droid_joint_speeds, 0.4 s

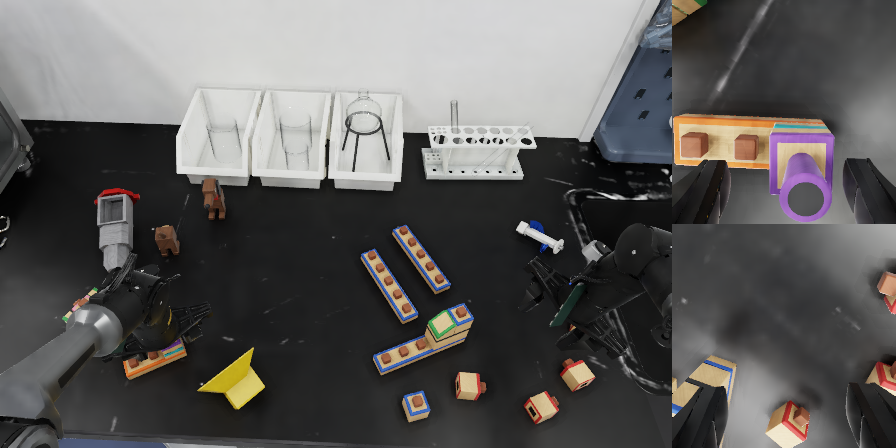R joints -4 106 -81 15 68 38, 371 -272 117, 12 22 -97, -71 -67 -23, 55. L joints -3 101 -60 12 47 -42, 341 314 51, 18 15 -97, 53 -85 -3, 55. Camera -1 24 766, 65 3 -76, 5 -100 0

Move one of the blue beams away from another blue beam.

[0.14, 0.19, -0.38, -0.08, 0.00, -0.36, 0.43, -0.04, -0.16, -0.14, -0.03, 0.30, 0.02, 0.44]
